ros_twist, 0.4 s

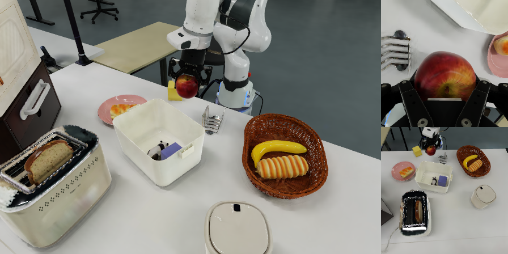R 394 1 147, 6 -16 -99, 42 -89 17, 75. Camera 1011 460 626, -62 -44 -65, -58 81 0

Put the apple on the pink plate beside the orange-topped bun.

twist: {linear: {x: 0.036, y: -0.141, z: -0.005}, angular: {x: 0.01, y: -0.01, z: 0.04}}
gripper: {position: 0.034}
